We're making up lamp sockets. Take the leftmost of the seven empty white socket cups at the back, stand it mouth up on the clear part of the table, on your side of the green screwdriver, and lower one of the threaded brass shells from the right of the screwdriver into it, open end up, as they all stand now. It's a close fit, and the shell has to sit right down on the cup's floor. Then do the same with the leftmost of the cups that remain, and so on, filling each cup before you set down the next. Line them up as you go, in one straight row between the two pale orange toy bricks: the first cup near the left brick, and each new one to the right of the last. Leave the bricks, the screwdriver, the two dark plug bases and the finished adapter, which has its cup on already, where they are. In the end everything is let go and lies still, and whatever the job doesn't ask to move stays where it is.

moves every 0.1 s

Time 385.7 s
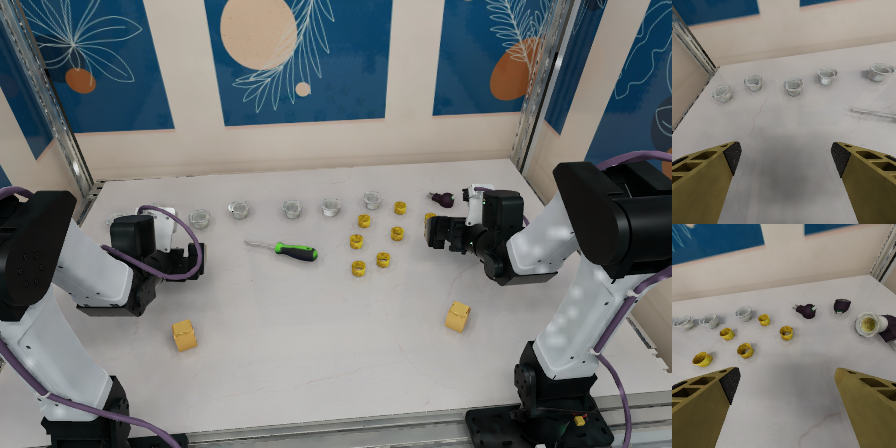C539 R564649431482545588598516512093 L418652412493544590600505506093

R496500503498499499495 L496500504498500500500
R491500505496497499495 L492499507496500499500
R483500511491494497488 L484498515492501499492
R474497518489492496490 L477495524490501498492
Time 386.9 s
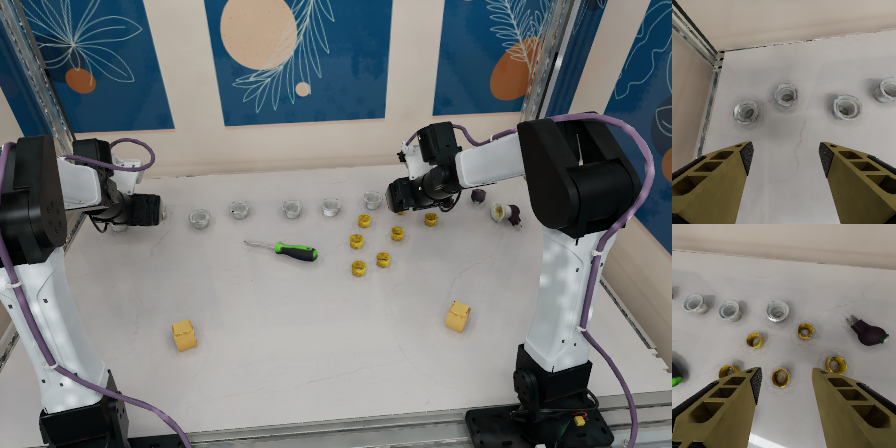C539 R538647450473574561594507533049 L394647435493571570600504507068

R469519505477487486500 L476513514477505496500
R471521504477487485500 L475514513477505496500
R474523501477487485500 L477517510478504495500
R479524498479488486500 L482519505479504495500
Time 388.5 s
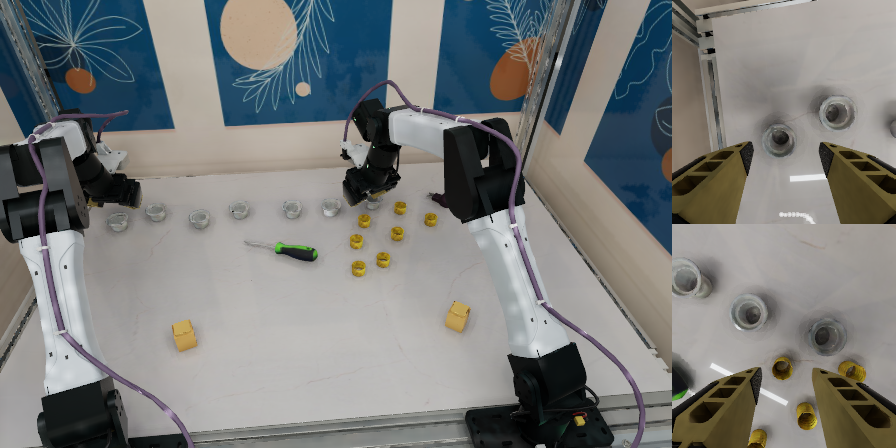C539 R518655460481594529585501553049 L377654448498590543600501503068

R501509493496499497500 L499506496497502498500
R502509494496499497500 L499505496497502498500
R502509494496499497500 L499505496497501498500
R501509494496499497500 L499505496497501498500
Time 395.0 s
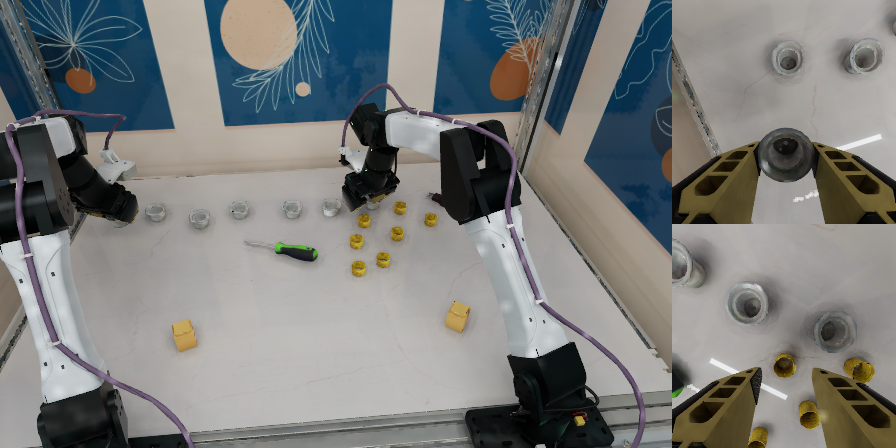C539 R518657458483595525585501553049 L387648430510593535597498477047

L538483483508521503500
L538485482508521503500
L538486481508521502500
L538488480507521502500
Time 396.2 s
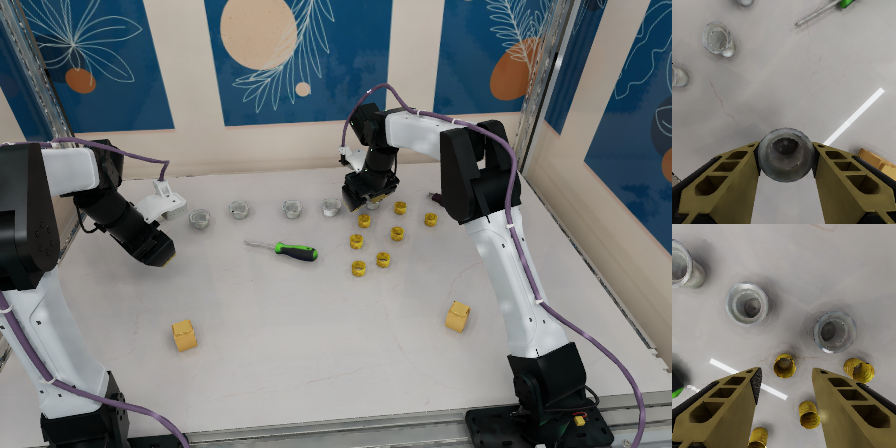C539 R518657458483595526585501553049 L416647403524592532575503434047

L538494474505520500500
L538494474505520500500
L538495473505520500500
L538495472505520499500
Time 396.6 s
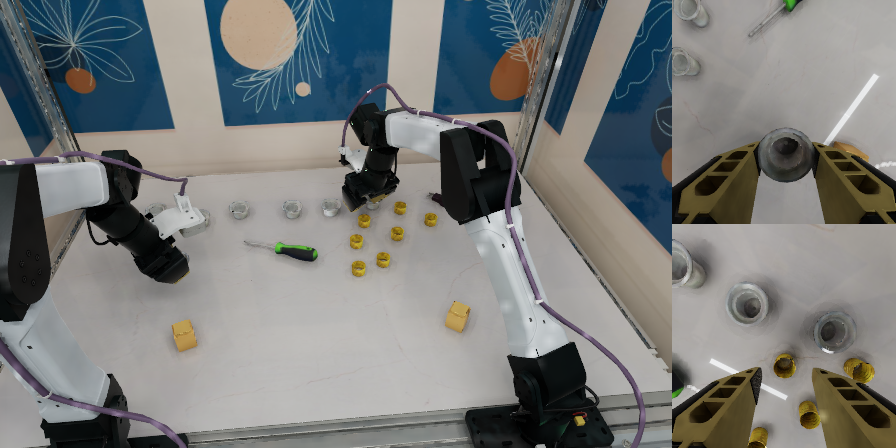C539 R518657458483595526585501553049 L426647395529591529563505422047

L537496471505519499500
L537496471504519499500
L537498471504519499500
L537501471504519499500
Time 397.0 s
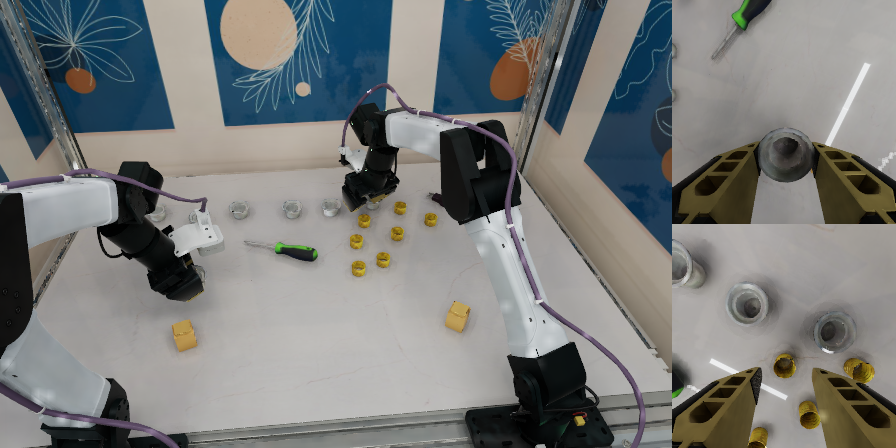C539 R518657458483595526585501553049 L437647386533591526549507413047

L533507472503518499500
L528509477503516499500
L523509483503513499500
L518508489504511498500
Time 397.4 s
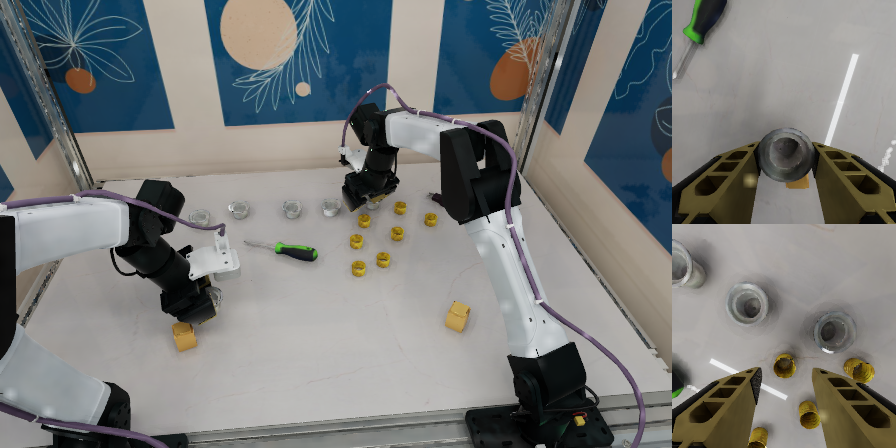C539 R518657458483595526585501553049 L444652378536591520537506407047

L514507494505510498500
L511506496505509498500
L511505497504508498500
L512504497504508498500
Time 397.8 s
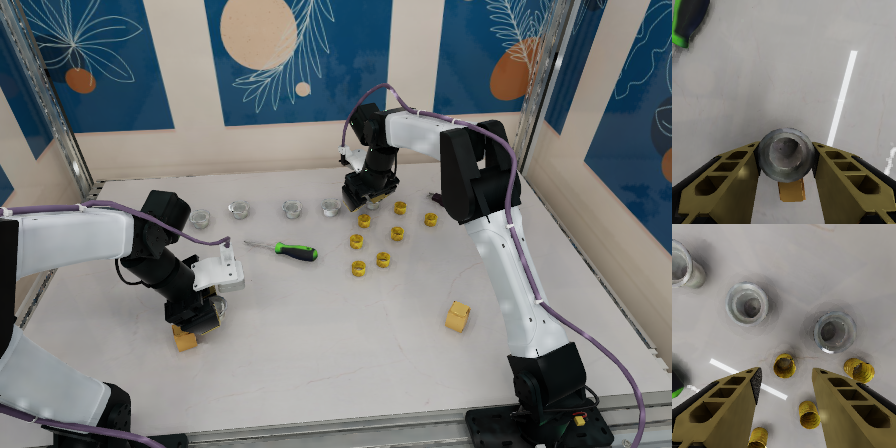C539 R518657458483595526585501553049 L445655377536591520533508406047

L510502498503507498500
L510503497503506498500
L509504497502505498500
L510506495502505498500
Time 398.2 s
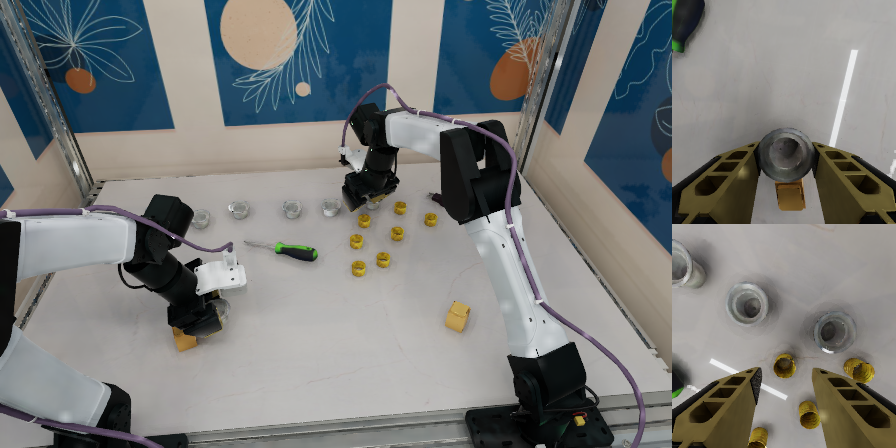C539 R518657458483595526585501553049 L446656376537591521531509405047

L509504497502504498500
L508501498502504498500
L507499499501503498500
L507499498501503498500
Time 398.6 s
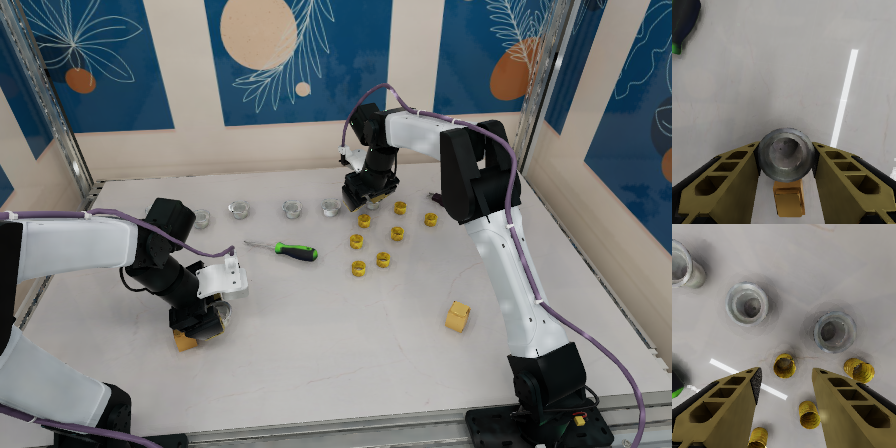C539 R518657458483595526585501553049 L447657376537590521530509405047

L506499498501503498500
L506499498501503498500
L505499498500503499500
L504499498
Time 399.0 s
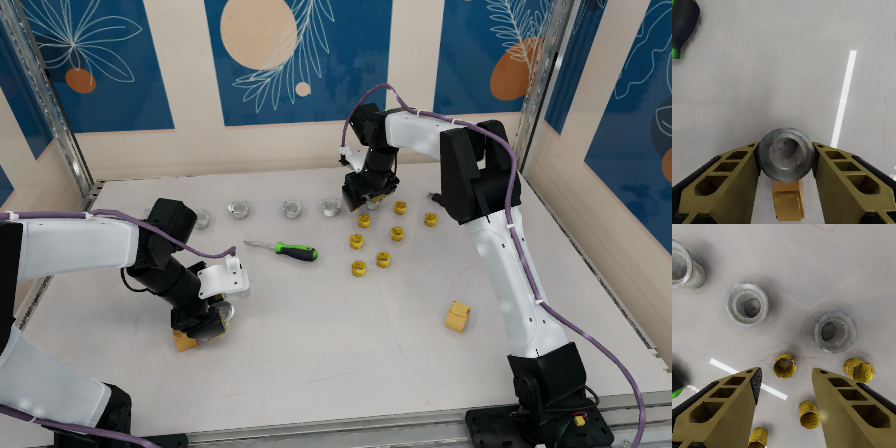C539 R518657458483595526585501553049 L448657376539590521529509405047

L502499499
hold
hold
hold
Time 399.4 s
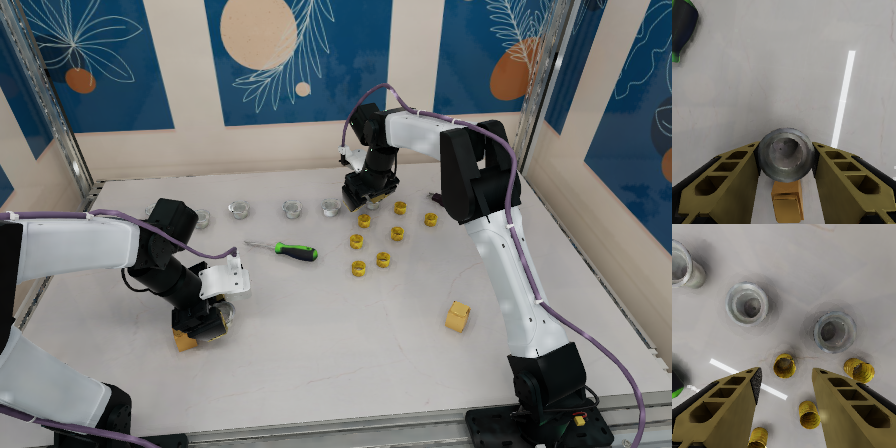C539 R518657458483595526585501553049 L449657376539590520528509404047

R500507498498500499500 L499507497497500501500
R500512496497499499500 L499513495494500501500
R501513496497499499500 L499513495494500501500
R501515495496500498500 L498515494493500502500
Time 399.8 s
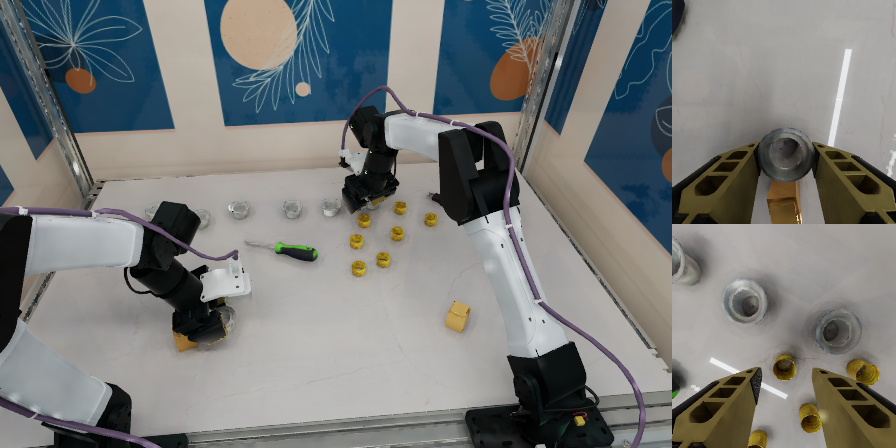C539 R518659458484596524585501553049 L448659375538591517527506404047

R502515495496500498500 L498514494494500502500
R502516495496500498500 L498514494493500502500
R501512496497500498500 L498511495495500501500
R501510496497500499500 L498510495495500501500
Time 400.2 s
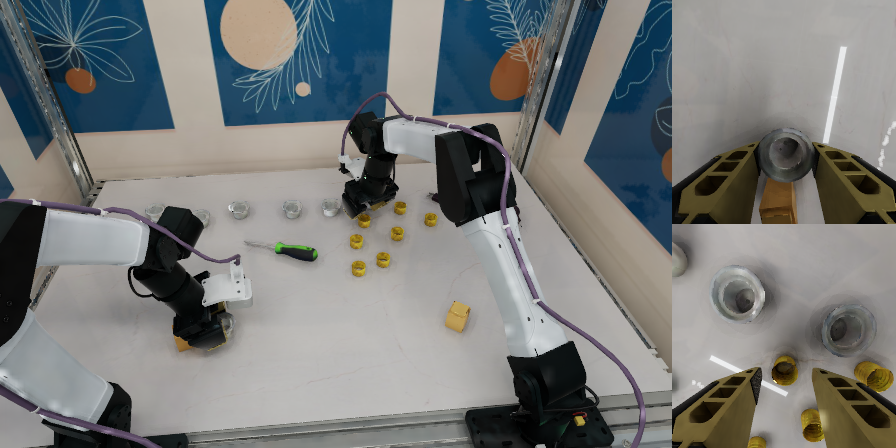C539 R519663457485596522585501553049 L448662374538592512527502404047

R501509496 L498510495495499501500
R501510496497499499500 L498512494494499502500
R501511496497500498500 L498511494495499502500
R502512496497500498500 L498510495495499502500
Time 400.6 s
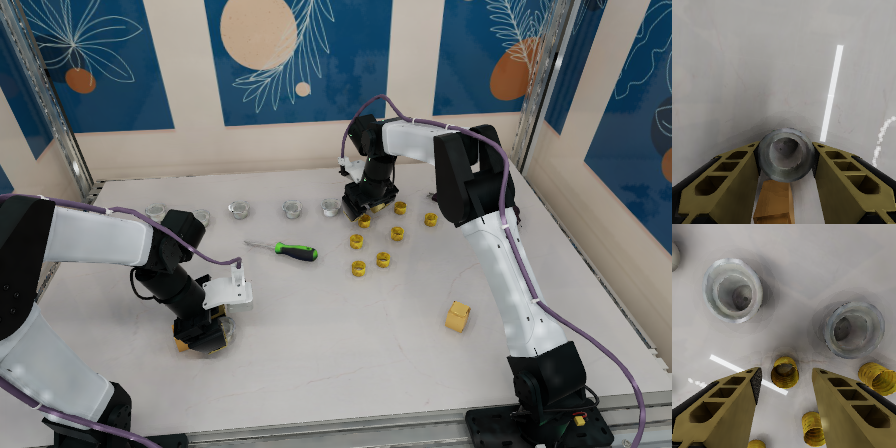C539 R519664457485597521585501553049 L448664373537592509527499404047

R502508496 L498508496496499501500
R501504497 L498507496497499501500
R501502497 L498505498
R500502497 L498505498
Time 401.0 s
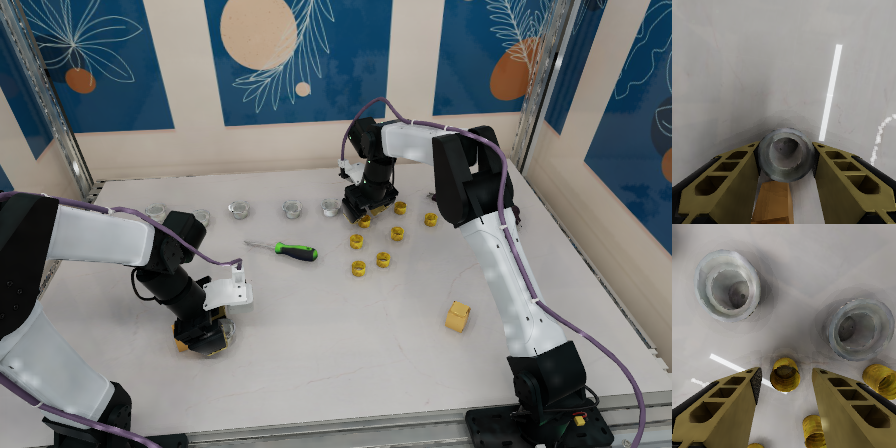C539 R519665457486597520585501553049 L448665372537593508527498404047

R500502497 L498505497
R500502497 L498505497
R501502497 L498504497
R500502497 L499503498
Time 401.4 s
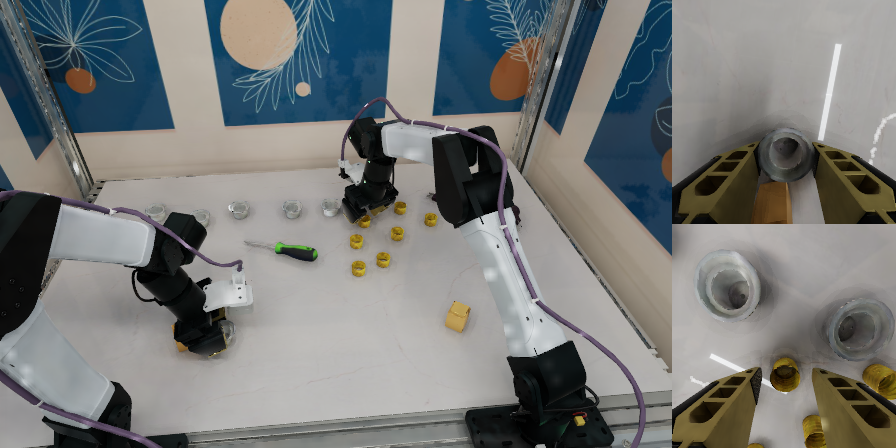C539 R519665457486597520585502553049 L448666372537593507527497404047

R500502497 L499502499
R501502497
R500501497
R500500498
R500501498
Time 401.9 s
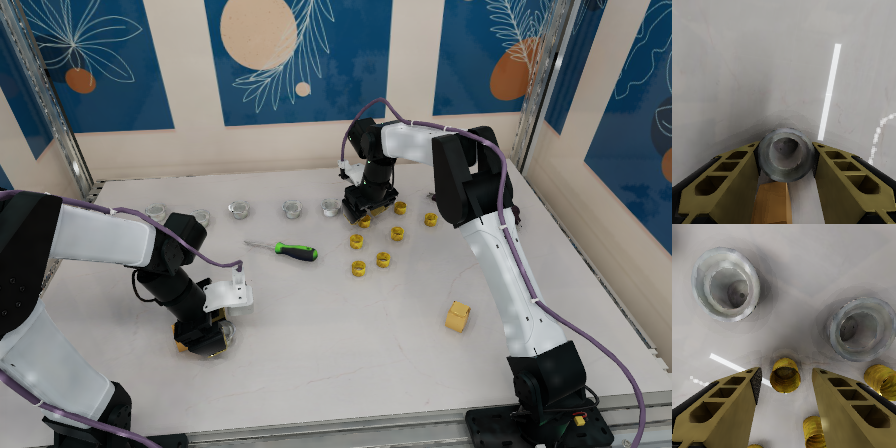C539 R519666457486597520585502553049 L448666372536593507527497404047

R500500498
hold
hold
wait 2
R501500499500500500473 L499501499499500501521
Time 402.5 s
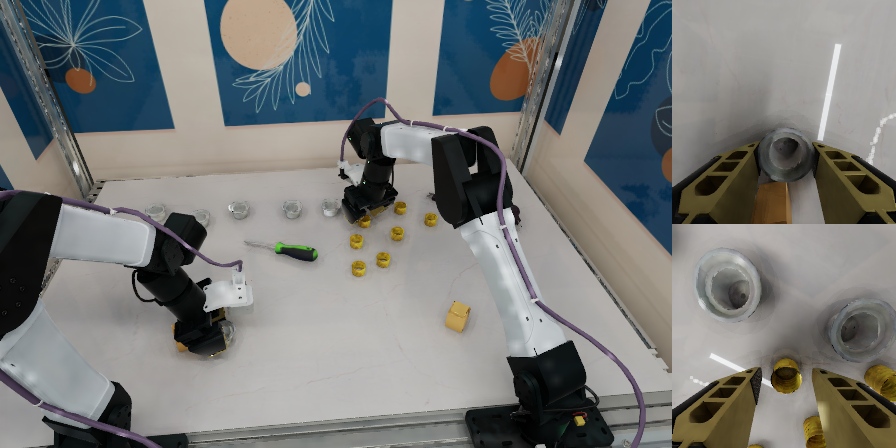C539 R519666457486597520585502553042 L448666372536593507527496404051

R501500499500500500473 L499501499499500501521
R501500499500500500486 L499499500500500501512
L500497501
L500497502
L500497502
R500494500501500501506 L500492504504500500500
R500489500 L501487507506500499500
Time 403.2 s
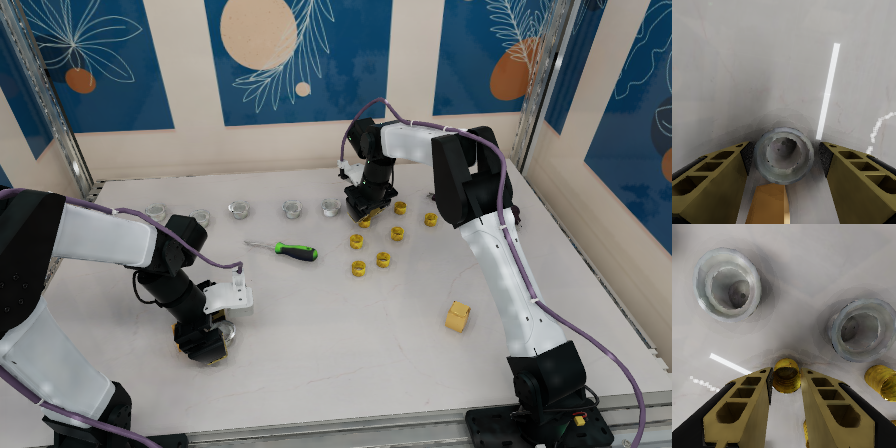C539 R519666457486597520585502553026 L448666371536593507528496404067

R500476502504500502500 L502476512509498498500
R499464504507500503500 L502468515511496498500
R494451501507498503500 L497465521508490499500
R489439497507495503500 L491464526504486499500
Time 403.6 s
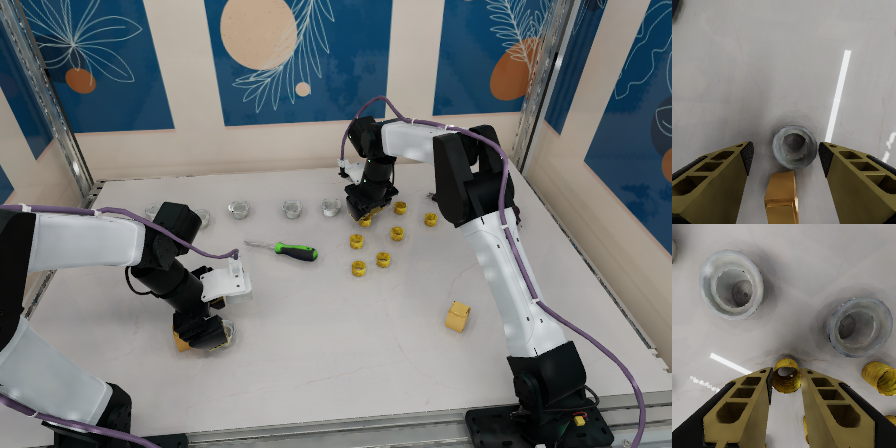C539 R519664456486597520584502554026 L448658376538591517532505405067

R483435490507493503500 L483472533500482500500
R477433484507492503500 L476481534498480500500
R475439477506491503500 L472492534496479501500
R474444475505491503500 L472497533496480501500
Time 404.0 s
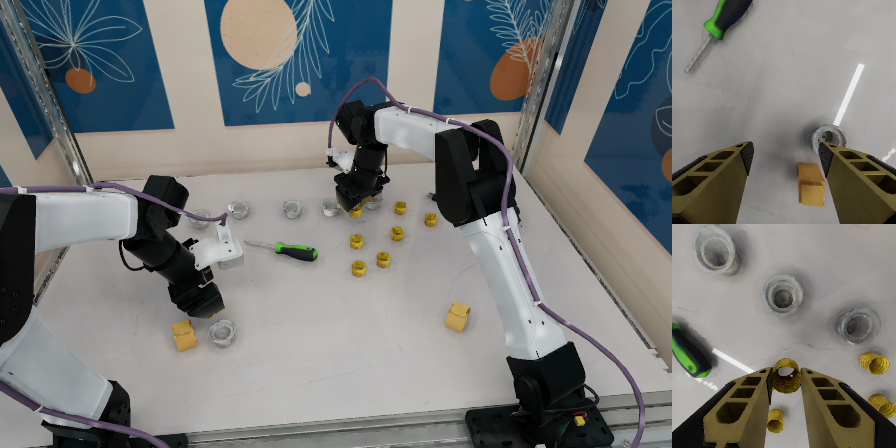C539 R511653450483596520580501560026 L443653386534591524549505413067

R474452472505491503500 L473496535497480500500
R475459470504492503500 L472494538499480500500
R475466468504492503500 L472494540499480500500
R475474466504492503500 L472495540499480500500
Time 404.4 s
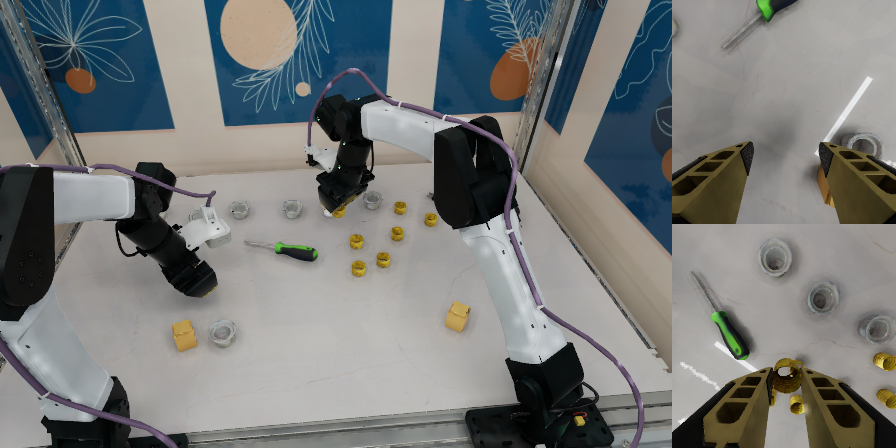C539 R502646440481596519574501568026 L435653396530591528565502424067

R475480466503493503500 L472495540499479500500
R474483468504493503500 L471495539500479500500
R471481473505494505500 L470495540500479500500
R469480475506495506500 L470495541500479500500
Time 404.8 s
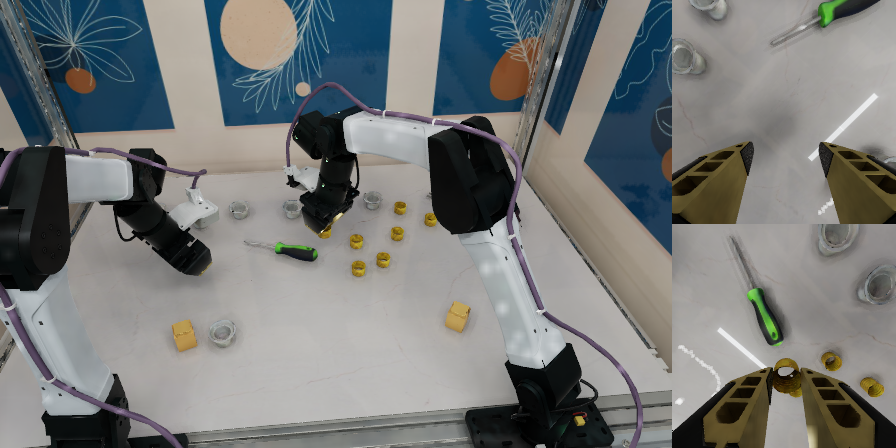C539 R495648426483598513566502575026 L428652407524592532579500438067

R467478477507495507500 L469496542500478500500
R467478477507495507500 L469496541500478500500
R467479477507495507500 L468496539500478500500
R468479477507496507500 L468497538499478500500
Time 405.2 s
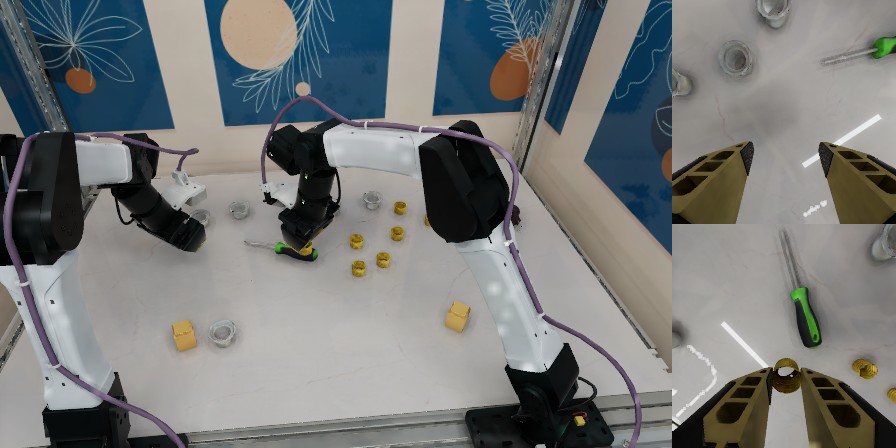C539 R485650415481598511559502581026 L421651419518591537590500455067

R468480477507496507500 L468498537499478500500
R468479477507496508500 L468498536498478500500
R468479477506496508500 L467499535498478500500
R467479477506496508500 L467499535498478500500
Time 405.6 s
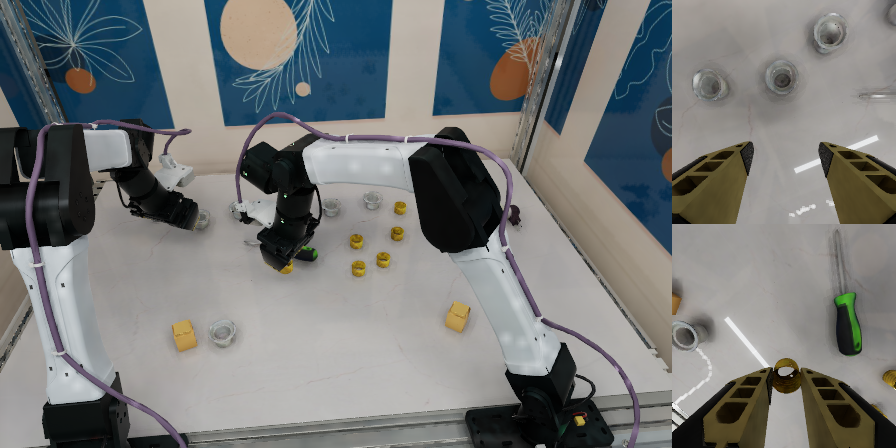C539 R477651404480598509552503585026 L414650432512591540596499474067

R467480477506496508500 L466501534498478500500
R466481477506495508500 L466502533497477499500
R465483477505495507500 L466506532497477499500
R464484477505496507500 L466508531497477499500
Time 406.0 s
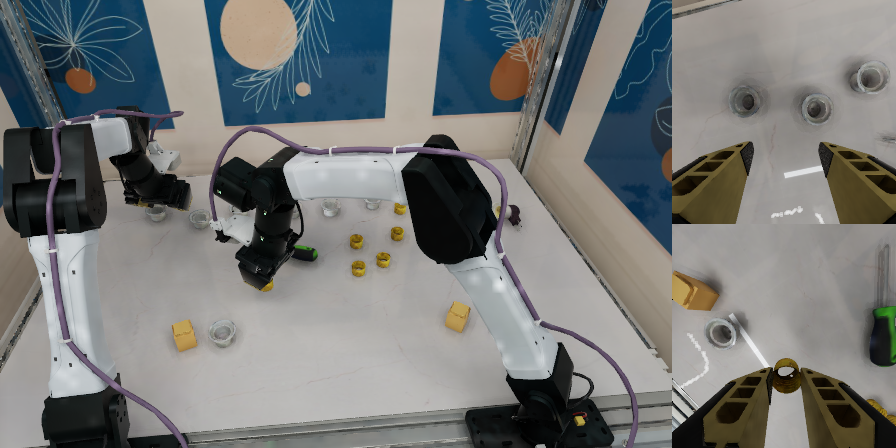C539 R468650393478597508545502589026 L406650444505591542600497494067

R462486478504496507500 L466512529497477500500
R463493476503496506500 L467515529497477500500
R467502478502496504500 L470516523497480500500
R472507481502497503500 L473516517497484500500
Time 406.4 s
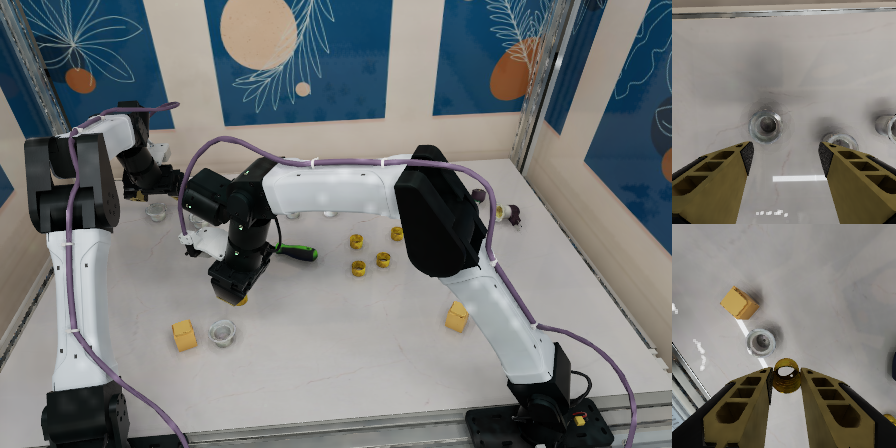C539 R459649383475596507537503593026 L400653454499591542599496512067

R475505486502498503500 L477514510496487501500
R481499496503500504500 L481510505497491501500
R481498500503501505500 L484508503497493501500
R482500501503501505500 L486508501497495501500
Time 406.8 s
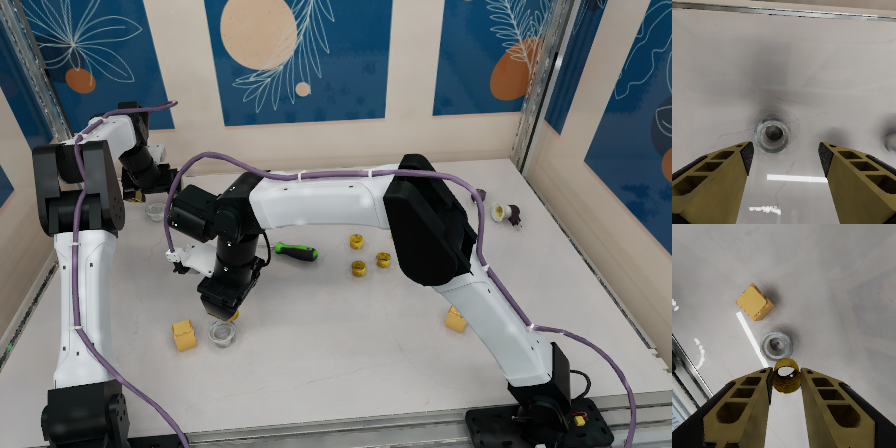C539 R456651379476597506534502594026 L398655457496591541598495519067

R481502500503500505500 L485507503498496502500
R480503499503500505500 L486509501498497502500
R480501500503500505500 L486509501498497502500
R482498503503501506500 L486508501498498502500
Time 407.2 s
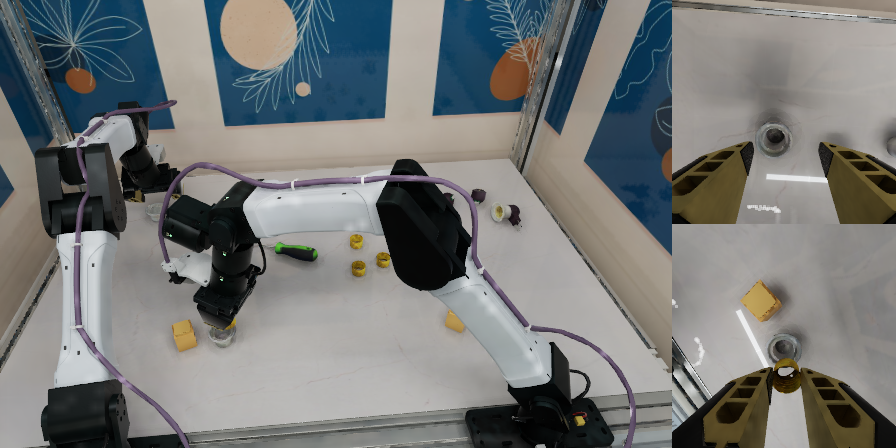C539 R454654376477597506533502595026 L397656458496592540598495520068

R482498504503501506500 L487506501499498502500
R482499504503502506500 L487506500499498502500
R482501503502502506500 L488506500499498502500
R483501503502502505500 L489506500499498502500
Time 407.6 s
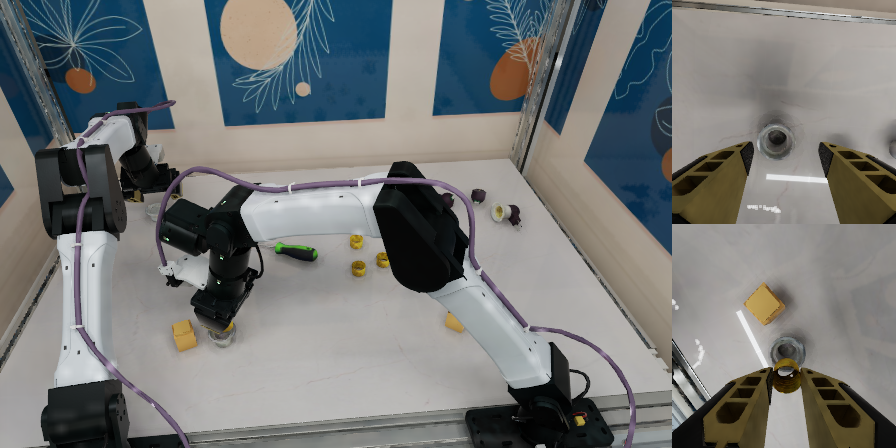C539 R453655376476597506532502595026 L396656458496592540598495521068

R484499504502502505500 L490505500
R485496505502502506500 L493503500
R485494506503502506500 L497501500
R485494506503502506500
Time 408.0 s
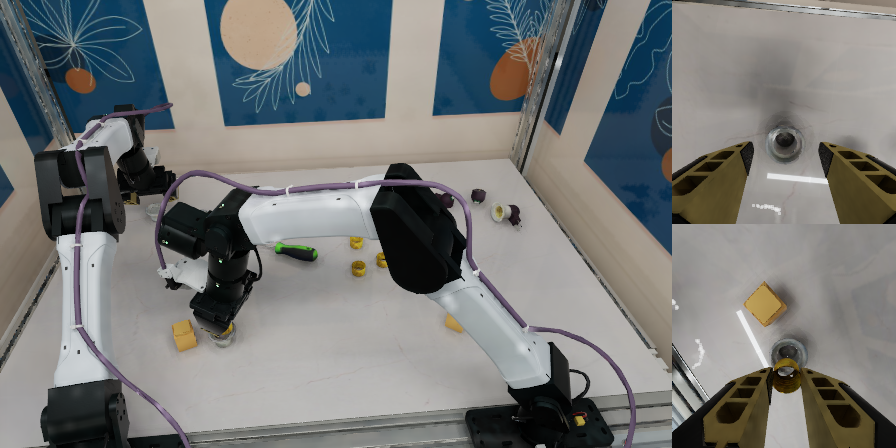C539 R453656375476597506533502594026 L394657458494592539597497523068

R486494506503502506500
R487495505502501505500
R491497504502501504500
R495498503
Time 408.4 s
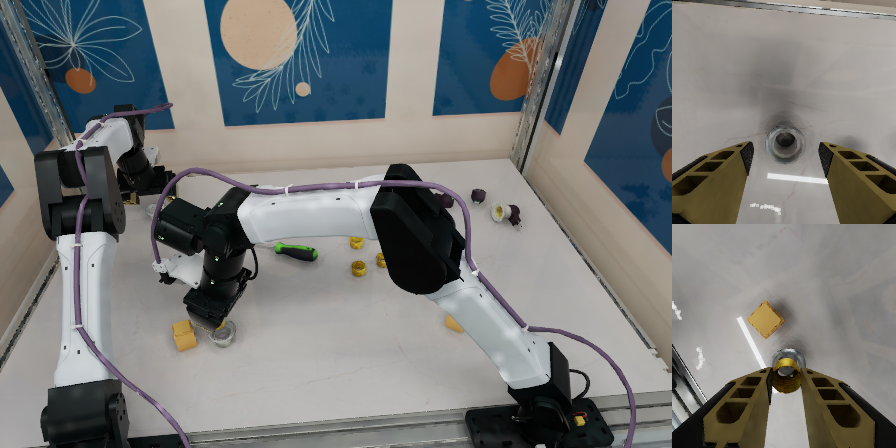C539 R449654377472596508534502594026 L394657458494592539597497523068

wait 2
R502501499
R502501499
R502502499
R502502499
R502502499
R502502499
R502502499
R502502499
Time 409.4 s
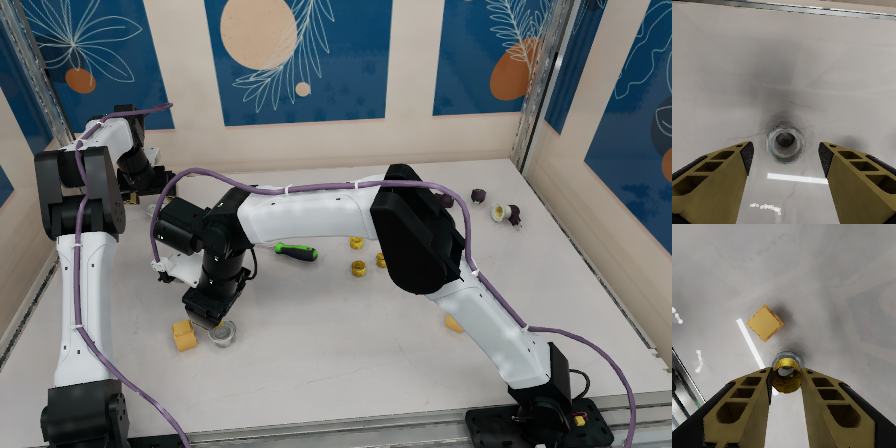C539 R449654377471595509534501594026 L394657458494592539597497523068

R502501499
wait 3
R502505499499500498500 L500506499499500500500
R504510499499500497500 L500510499498500500500
R505513499498500496500 L501514498497500500500
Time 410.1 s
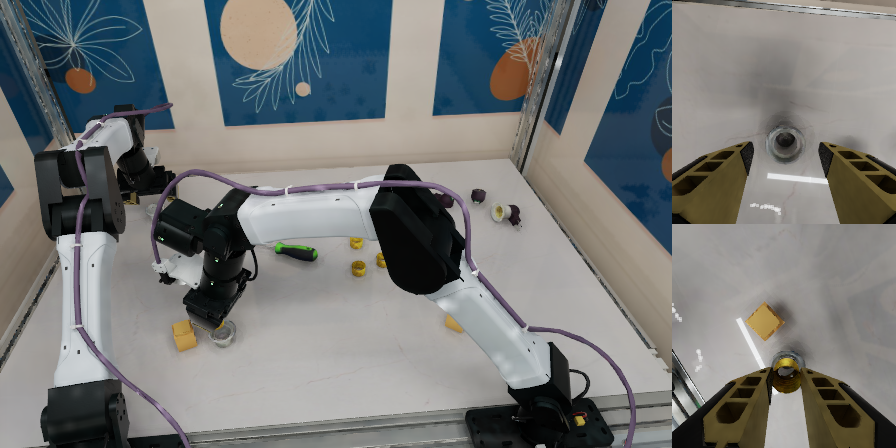C539 R449655377472596509534501594026 L394658458494592539597497523068

R505513499498500496500 L500514498
R505515499498500496500 L500516498497500499500
R505515498498500496500 L500516497497500499500
R505515498498500496500 L500517497497500499500
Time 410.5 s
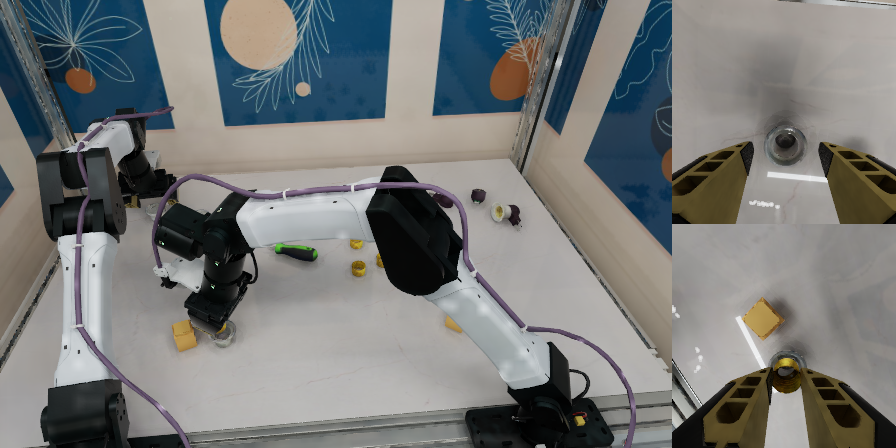C539 R450657377473596508534501594026 L394660457494592538597497523068

R505516499498500496500 L501517497497500499500
R505515499498500496500 L501518497496500499500
R504515499498500496500 L501519497496500499500
R503512499499500497500 L501516498497500499500
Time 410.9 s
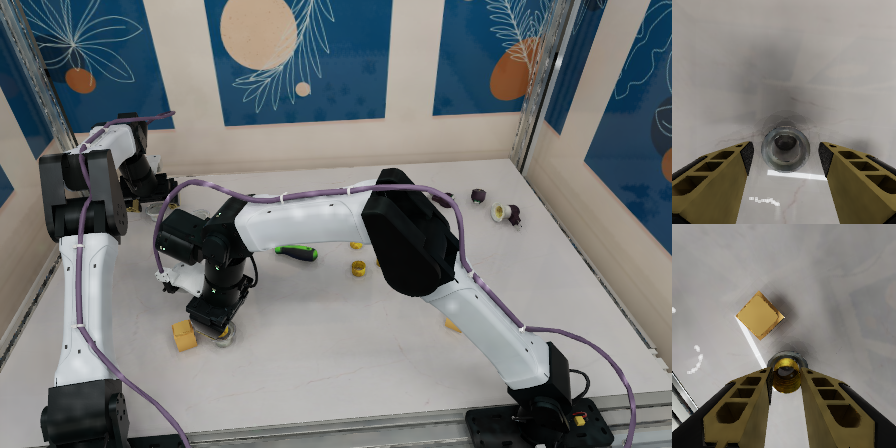C539 R450660376475597508534501594026 L394663457494593535597497523068

R503510499499500497500 L501510499
R503507499 L501505499
R503506499 L501504499
R503506499 L500505499
R503506499 L500505499
R503506499 L501505499
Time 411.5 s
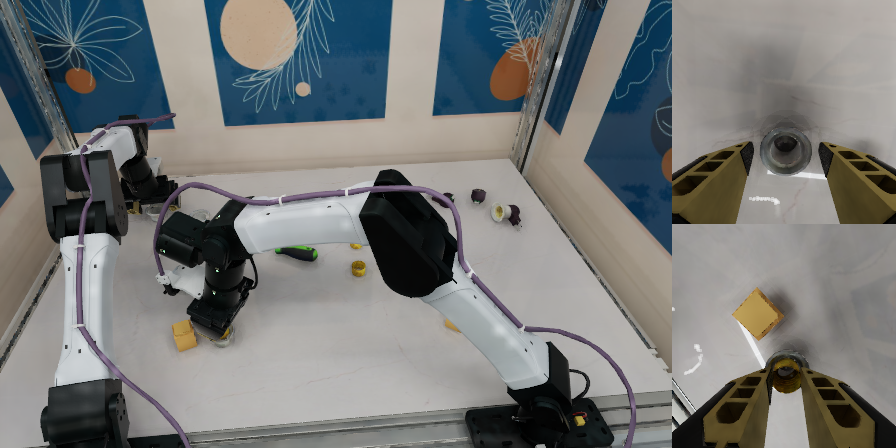C539 R451661376476597507534501594026 L394664457495594535597497523068

R502505499 L501504500
R502502500 L501504500
L500504499
R501498500 L500503500
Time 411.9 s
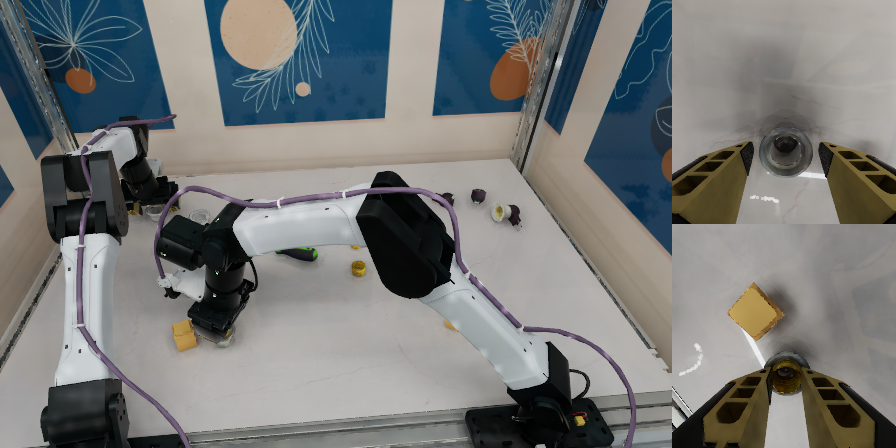C539 R451662376477597507534501594026 L394664456495594534597497523068

R501498500
R501498500
R500498500
R500498500
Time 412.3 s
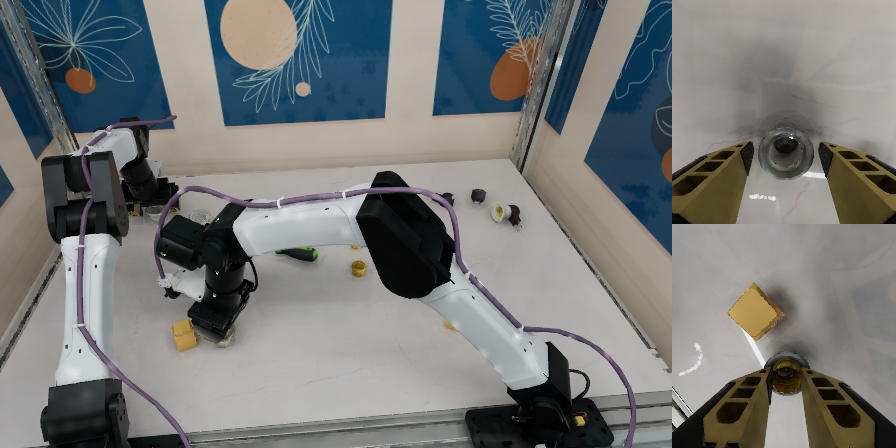C539 R451662376477597507534501594026 L394665456495594534597497523068

R499498500
R499498500 L501498501
R499498500
R499498501
R499498501
R499498501
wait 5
R500500500500500500514 L499499500500500501476
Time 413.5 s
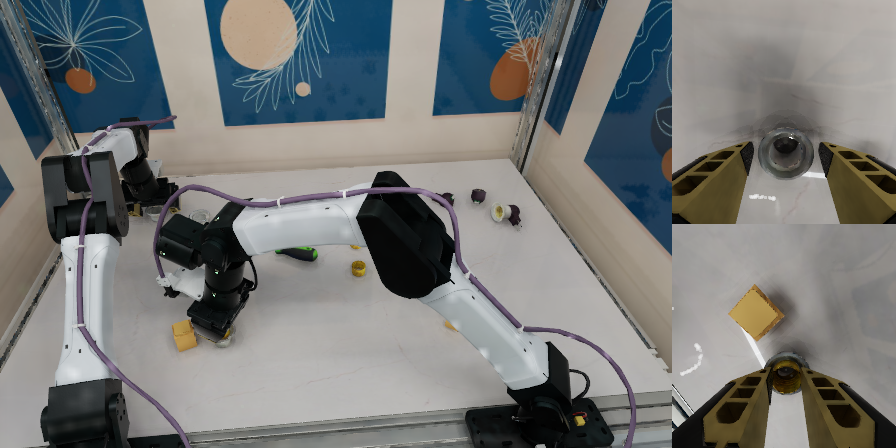C539 R451662376477597507534501594028 L394665456495594534597497523062

R500500500500500500510 L499499500500500501476
R500500500500500500505 L499498500500500500487
hold
hold
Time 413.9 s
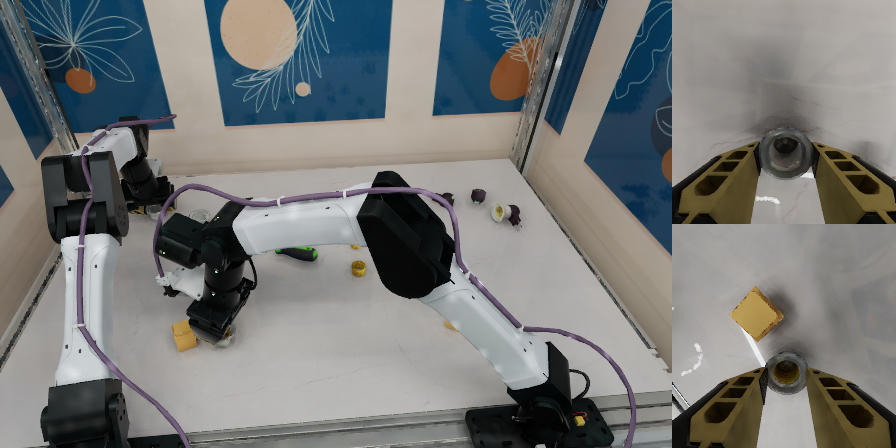C539 R451661376477597507534501594036 L394664457495594535597497523047

hold
R500495500500500501500 L501496499500500500506
R499490500500500502500 L501490500501500501500
R498477501501500505500 L500477502504500501500
R496464501502500508500 L499464503506500502500
R503457509502502508500 L499452499507504502500
R510451517502504508500 L500439495507508502500
R519455525502505506500 L502434483507512502500
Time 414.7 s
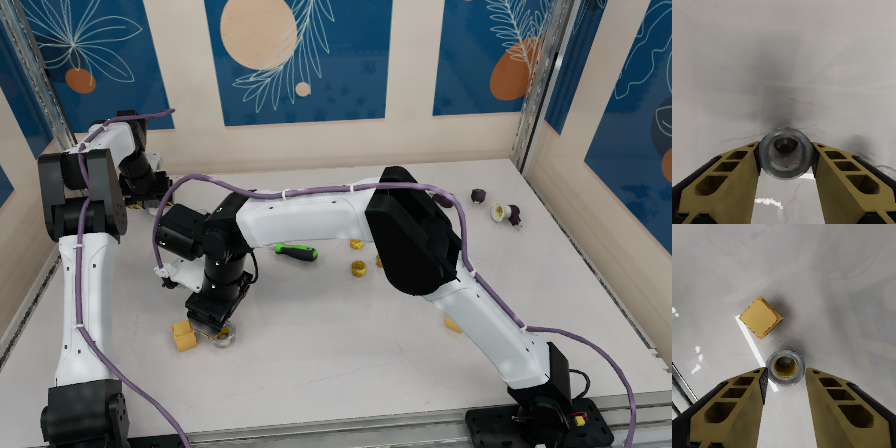C539 R451656378473596509535501594036 L394659457494593537598498520047

R529465532502506504500 L504438471506515502500
R536478535501507502505 L505453459504517501500
R537485533501506502505 L503465459505518501500
R533485532501505503506 L504475462506519500500
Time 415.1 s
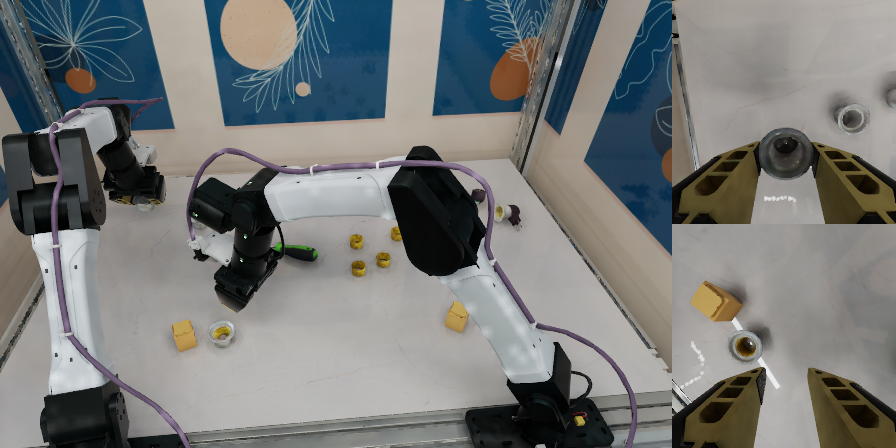C539 R463654388477597510544501590041 L395648442499594535600499506047

R528481532502504505500 L505479464507519500500
R524478534504504507500 L508481466509520501500
R523477534504503508500 L509481466510520501500
R523477534504503508500 L511481467510520501500
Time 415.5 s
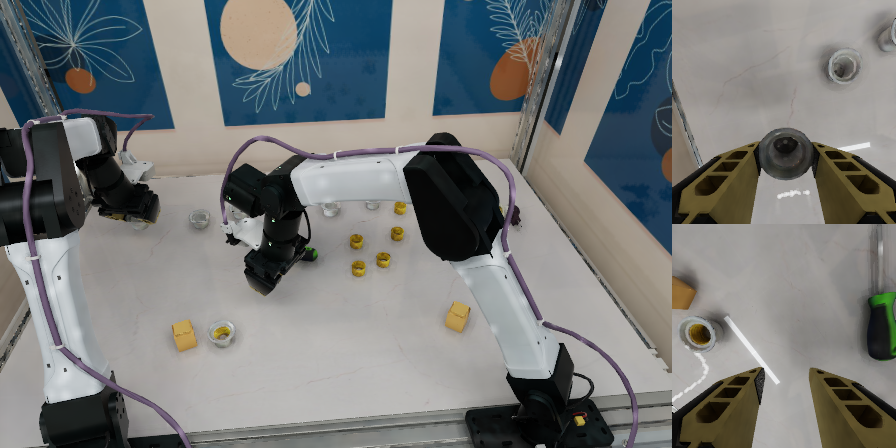C539 R474654398481597512551500586043 L397648428505594534599498490047

R522478535504503508500 L511482468510520500500
R522479534504503508505 L513484467510520500500
R522480533504503508505 L515487465509519500500
R522480532503503508500 L519488465509519500500
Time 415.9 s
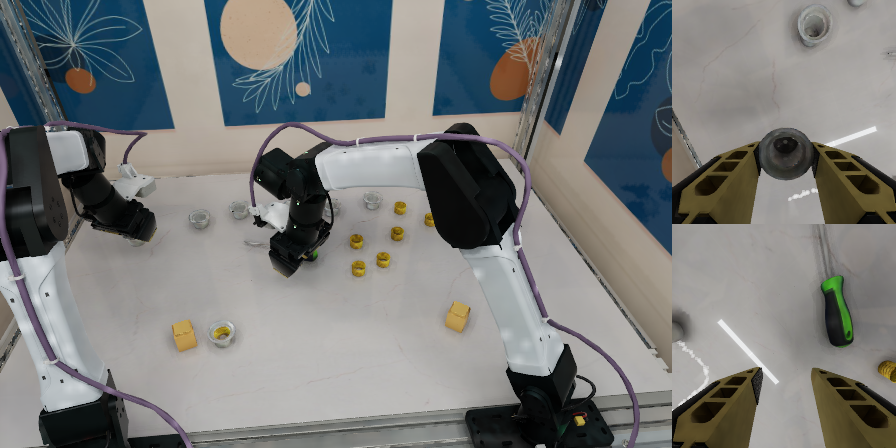C539 R484654409482597514557499582047 L400648415511593534596498474047

R522480532503503508500 L521489466509520500500
R522480532504502508500 L524490467509520500500
R523480532504502508500 L526491467509519500500
R523482531504502508500 L530492469508519499500
